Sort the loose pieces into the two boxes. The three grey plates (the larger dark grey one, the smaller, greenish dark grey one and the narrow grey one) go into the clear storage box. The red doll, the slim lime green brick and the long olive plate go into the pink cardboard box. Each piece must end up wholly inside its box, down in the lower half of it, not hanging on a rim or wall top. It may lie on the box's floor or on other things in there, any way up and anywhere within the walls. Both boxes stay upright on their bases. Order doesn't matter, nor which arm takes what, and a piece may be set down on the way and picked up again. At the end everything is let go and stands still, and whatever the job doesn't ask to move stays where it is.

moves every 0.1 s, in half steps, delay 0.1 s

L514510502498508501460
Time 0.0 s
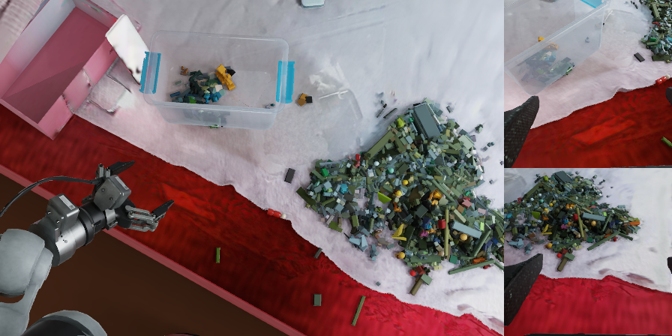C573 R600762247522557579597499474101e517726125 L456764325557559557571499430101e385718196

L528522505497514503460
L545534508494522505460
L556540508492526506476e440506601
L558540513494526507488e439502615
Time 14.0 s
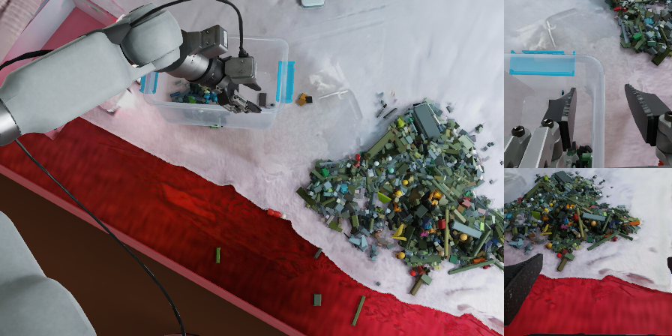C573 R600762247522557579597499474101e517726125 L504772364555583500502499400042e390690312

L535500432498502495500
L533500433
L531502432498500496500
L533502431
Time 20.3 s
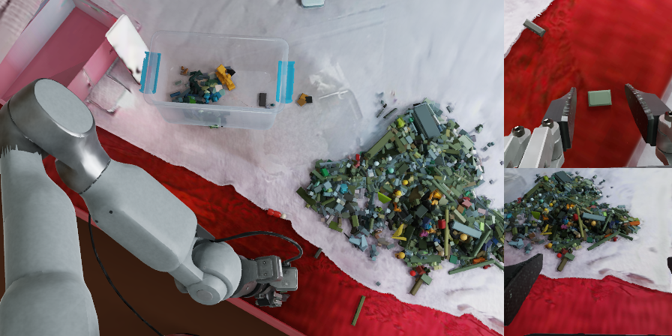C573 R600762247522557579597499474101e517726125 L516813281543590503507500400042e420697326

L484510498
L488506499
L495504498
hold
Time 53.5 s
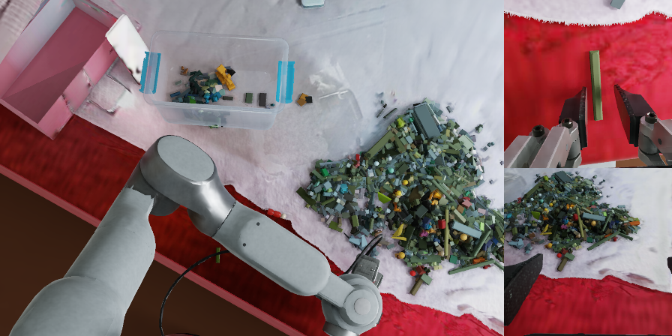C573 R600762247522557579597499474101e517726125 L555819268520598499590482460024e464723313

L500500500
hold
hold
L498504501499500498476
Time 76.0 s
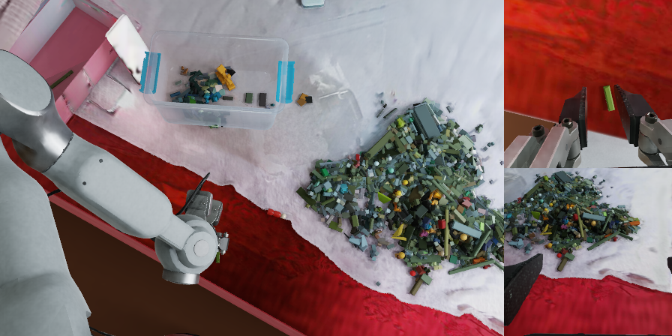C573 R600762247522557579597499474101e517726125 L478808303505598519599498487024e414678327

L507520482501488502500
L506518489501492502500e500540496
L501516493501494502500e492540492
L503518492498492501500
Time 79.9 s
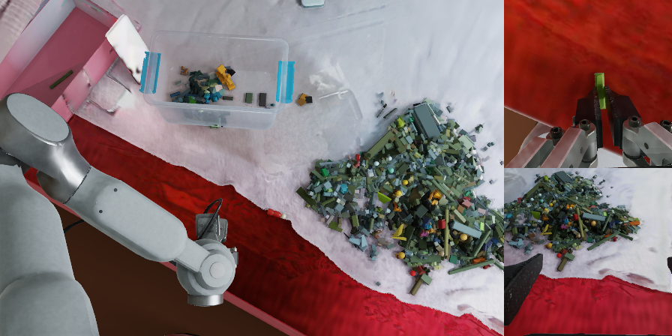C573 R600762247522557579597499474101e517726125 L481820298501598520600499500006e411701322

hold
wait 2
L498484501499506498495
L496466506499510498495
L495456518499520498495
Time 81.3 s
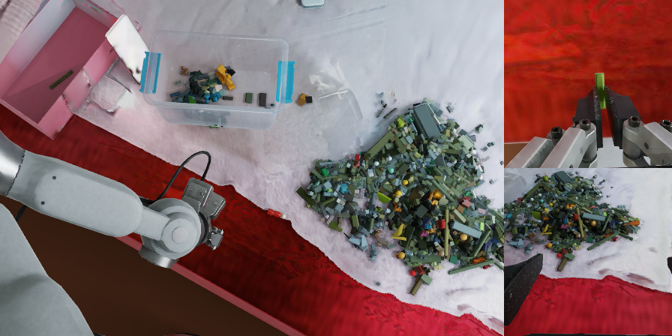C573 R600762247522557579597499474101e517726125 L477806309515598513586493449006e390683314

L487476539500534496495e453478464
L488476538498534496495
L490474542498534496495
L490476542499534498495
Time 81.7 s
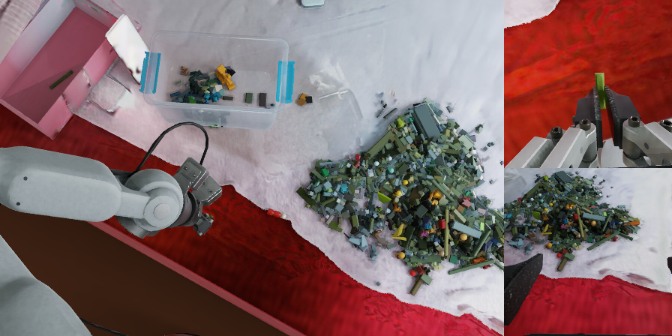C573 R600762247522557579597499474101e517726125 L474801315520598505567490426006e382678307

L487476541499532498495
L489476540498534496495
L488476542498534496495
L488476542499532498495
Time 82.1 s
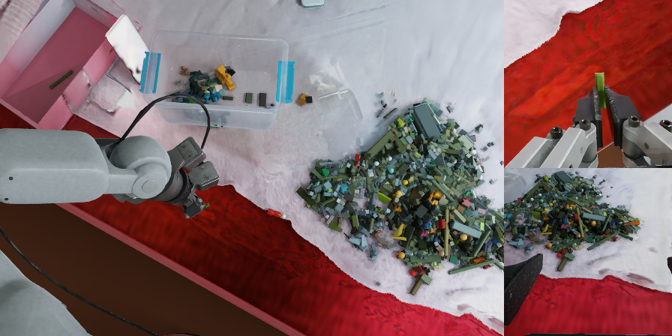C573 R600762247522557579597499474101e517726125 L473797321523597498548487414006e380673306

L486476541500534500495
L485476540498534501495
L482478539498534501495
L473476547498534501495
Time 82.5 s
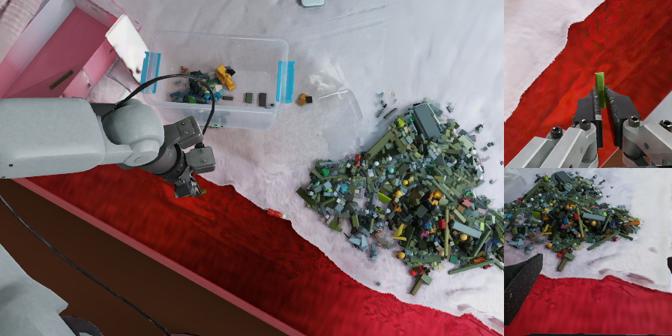C573 R600762247522557579597499474101e517726125 L470792327522597491525485404006e384665309

L462476552496534502495e529450516
L450480555497522503495e525450513
L438484554499512507495
L436490544498504505495
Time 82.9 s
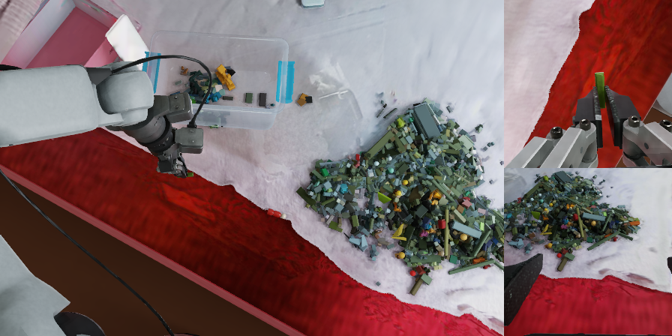C573 R600762247522557579597499474101e517726125 L461789336518597484508482402006e387658310

L440490542500502504495
L437492541498500505495
L438492538498498505495e504480498
L437492541498498505494e506480499
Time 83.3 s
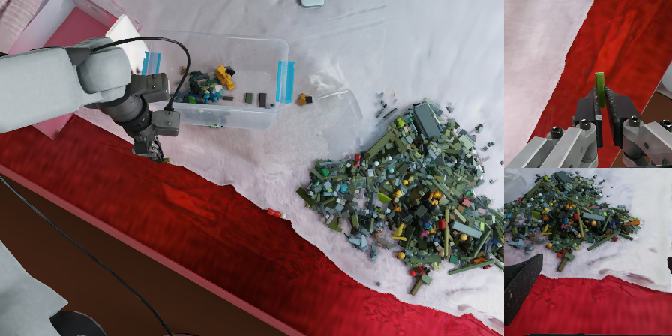C573 R600762247522557579597499474101e517726125 L448787344515597481507480402006e386656309

L436492537499500507494
L435492542501500506494
L438492538498500505494
L436492539
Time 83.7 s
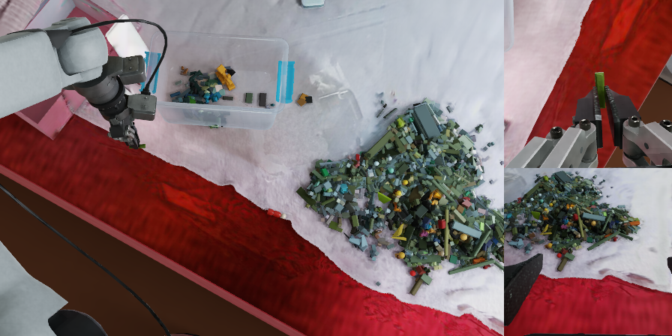C573 R600762247522557579597499474101e517726125 L437785350512597480507479402006e387654309

L435492540499500507494
L436492537499498507494
L436492539499500507494
L433496536496500506494
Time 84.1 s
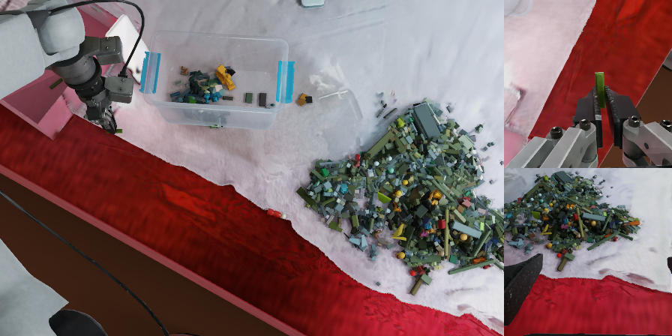C573 R600762247522557579597499474101e517726125 L425784357508597479508478403006e388653310

L433496536496500506494
L434494538499498507494
L435494536499500507494e506514508
L435494536499500507494e507518510
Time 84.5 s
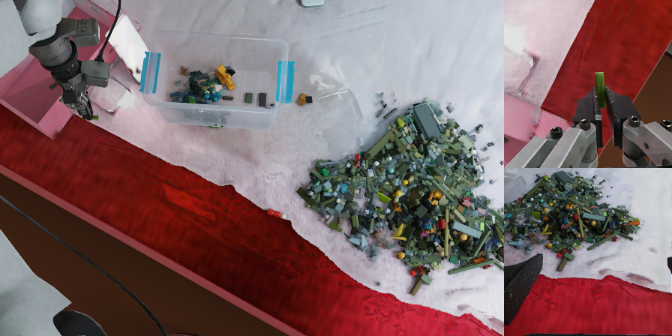C573 R600762247522557579597499474101e517726125 L411782365504597477509476403006e391655313

L438494538498498505494
L436494539
L437496541500500504494
L438506543503498501494
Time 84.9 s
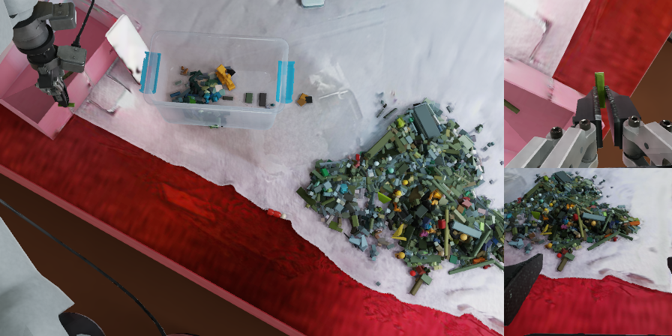C573 R600762247522557579597499474101e517726125 L400781371502597476510476403006e393659315

L441514544505498498494
L444526542508496492494
L453536543510494489494
L458548538513494490494
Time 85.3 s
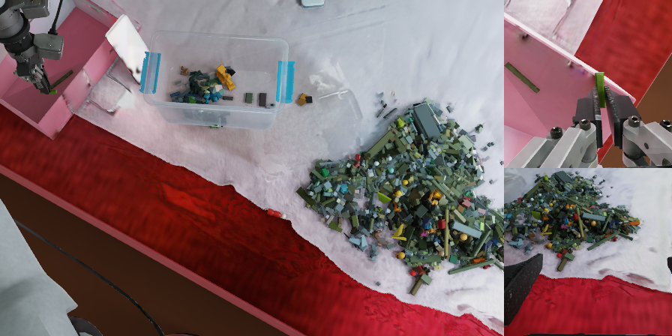C573 R600762247522557579597499474101e517726125 L391786380508598481510480403006e395666318

L463554536516494491494
L470562531516492493494
L474566525515490495494
L481568515513490499494
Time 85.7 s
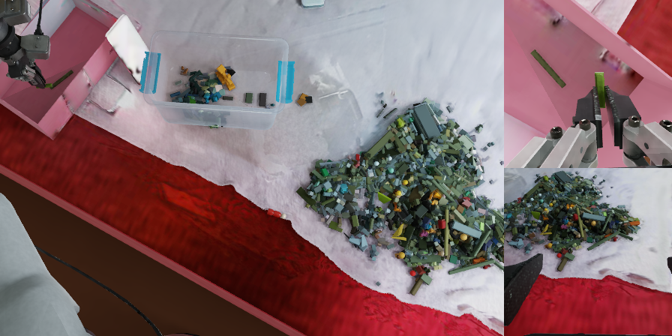C573 R600762247522557579597499474101e517726125 L385799387515599495516492402006e396677318

L489564509511492500494
L498546505506496499494
L499538503503498501494
L501534506504498500494
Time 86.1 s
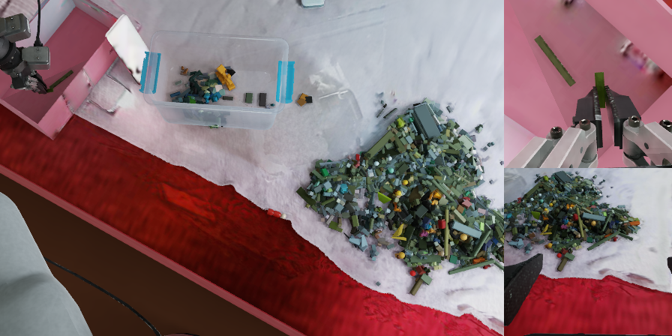C573 R600762247522557579597499474101e517726125 L383807389515599500520497402006e396683318

L503532501e498526496
L500526500503498501494
L503520503
L500514500
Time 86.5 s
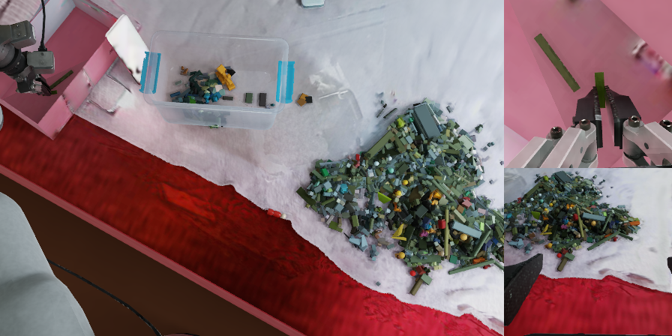C573 R600762247522557579597499474101e517726125 L383812389514599502521499402006e397687318

L501514497
L504512500
L504514500
L504514500
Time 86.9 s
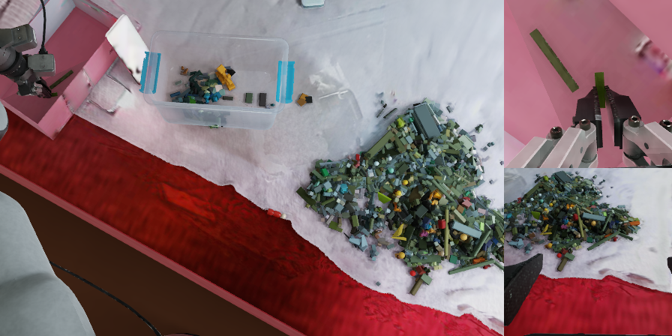C573 R600762247522557579597499474101e517726125 L383815389514599502521499402006e398690318

L504512500
L504506498500500500514
L504502500500500500513
L504502498499500498510
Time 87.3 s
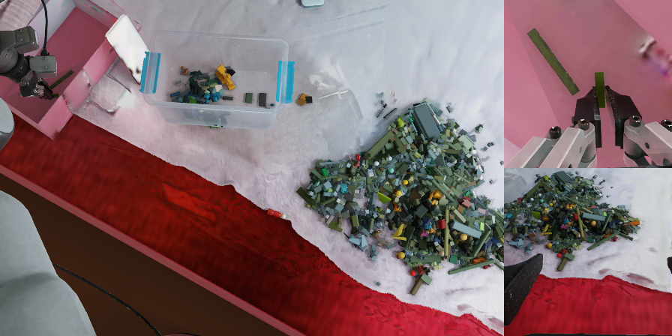C573 R600762247522557579597499474101e517726125 L383816389514599502521499402015e399692318

hold
hold
L504500500
L504500500
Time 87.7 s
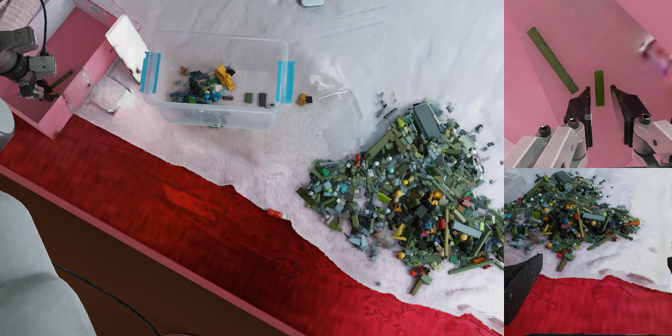C573 R600762247522557579597499474101e517726125 L384816389515599502521499402017e398691318

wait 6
L498482501
L498464501
L499436507
L502422510
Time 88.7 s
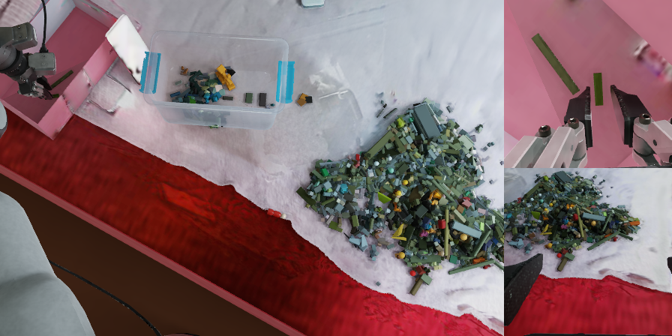C573 R600762247522557579597499474101e517726125 L383810390514599502521499402017e396685317

L520402515502502499511
L531388515500506500511
L554404502499514498508
L568430490497520499500e469458474
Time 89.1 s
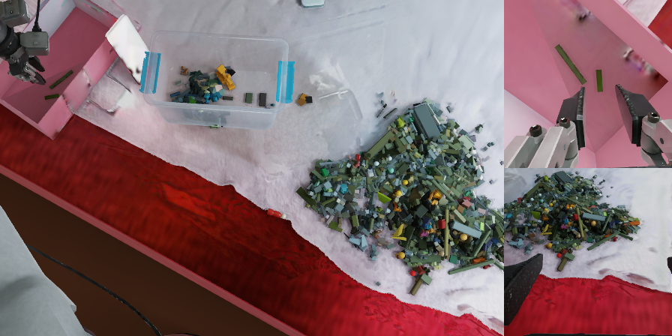C573 R600762247522557579597499474101e517726125 L388791392513599501516499401028e390672315

L571460473496522500500e472476477
L577470477497520497500
L571478473497522499500
L565482469496522500500
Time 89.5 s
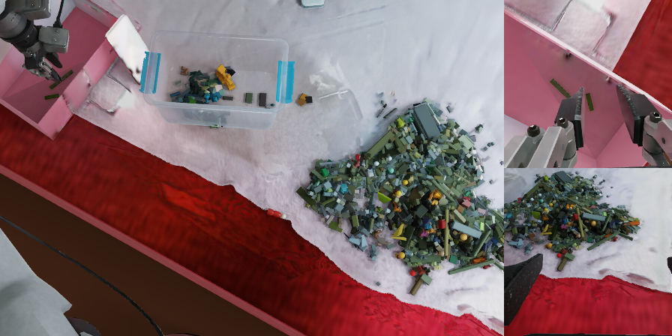C573 R600762247522557579597499474101e517726125 L402784386512599495499495400028e387666311

L562486462496518500500
L561490460496516502500
L562494453497514499500e478500479
L559498450497512499500e474506476
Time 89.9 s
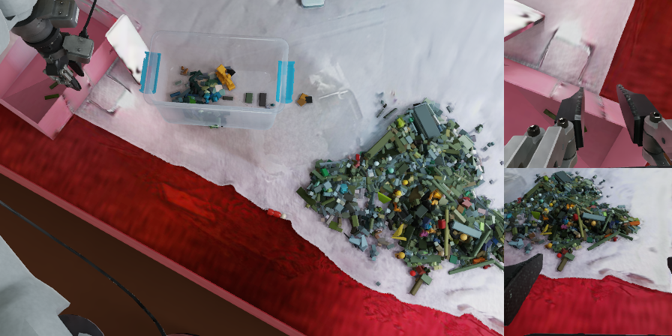C573 R600762247522557579597499474101e517726125 L412782379510599492490493401028e385664309

L560502447498508496500
L560502449498508496500
L555504447498506496500
L552504449499506498500
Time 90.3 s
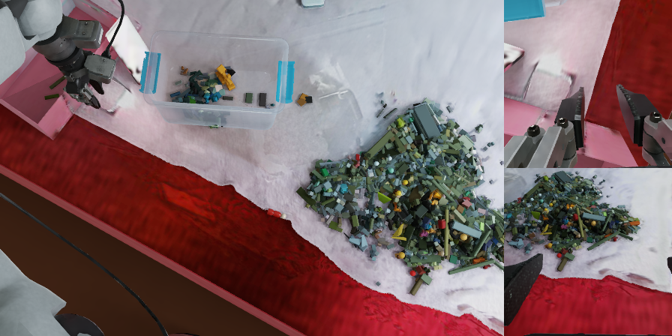C573 R600762247522557579597499474101e517726125 L423783369511599490485492401028e381664306

L551506447497506499500
L553506448497506497500
L551506447497506497500e489514490
L551506447497506499500e488516488
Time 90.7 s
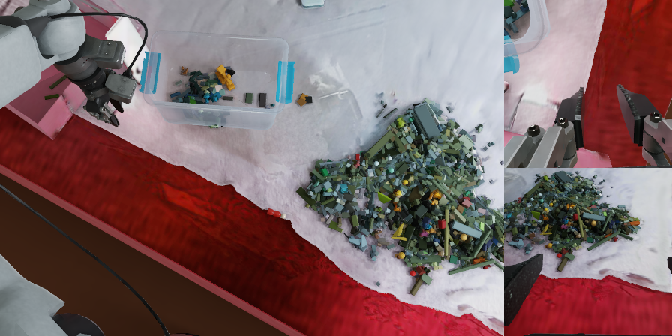C573 R600762247522557579597499474101e517726125 L433784360511599488482491402028e379665304

L553508446499506498500
L554508445498506496500
L553508448498506496500
L557508451499506498500
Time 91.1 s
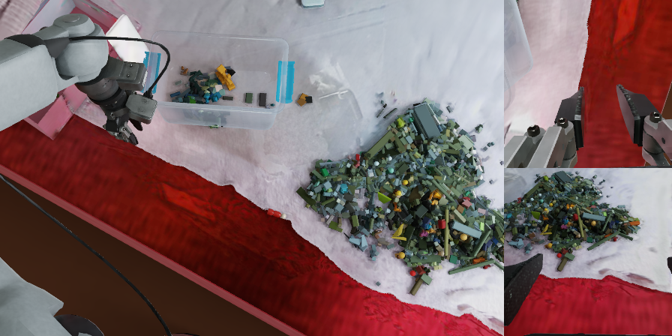C573 R600762247522557579597499474101e517726125 L443785350512598487478490403028e379667304

L563508454499508498500
L567508459501508497500
L567510468503506497500
L567510468503506497500
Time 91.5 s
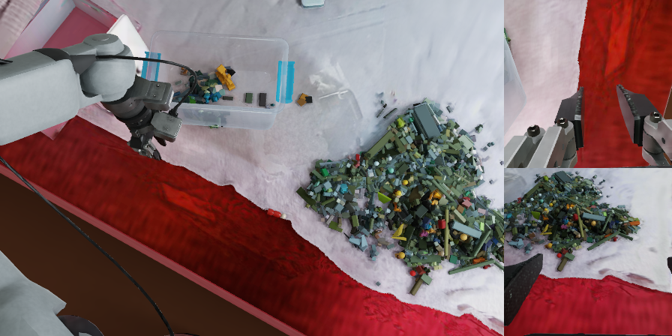C573 R600762247522557579597499474101e517726125 L456787343514598488474492404028e382667307

L567510473504506498500e523512523
L567510474505506498500e523514523
L569510474505506496500
L567510473503506497500
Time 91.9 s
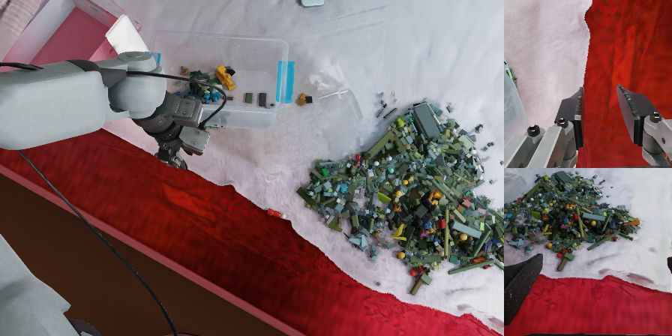C573 R600762247522557579597499474101e517726125 L469789339515598491471496404028e387668312

L565512473503506497500
L565514473503506497500
L563520470
L565522469502504499500
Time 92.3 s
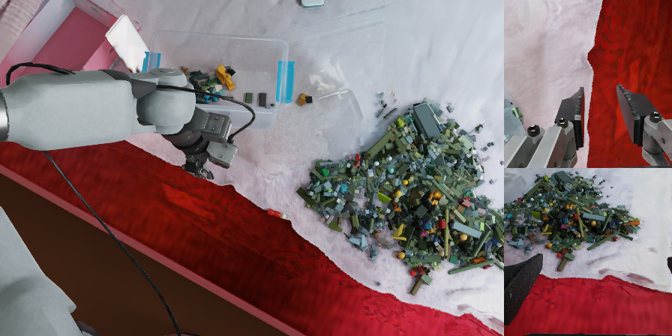C573 R600762247522557579597499474101e517726125 L482792335517598492469498405028e395670317

L560526467
L557528466
L553532466499500498500
L553532467e556510528
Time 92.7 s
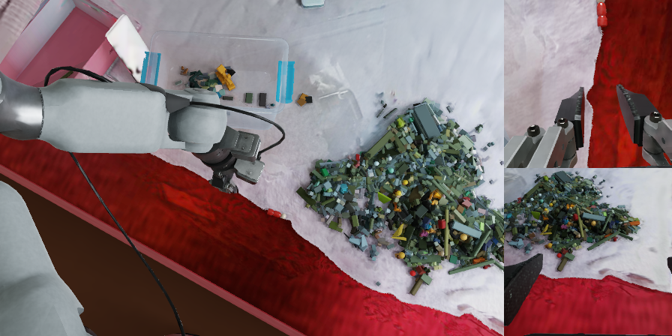C573 R600762247522557579597499474101e517726125 L494797328518598493467499405028e405673323

L552536468e563506529
L547534473
L526524484
L520524487
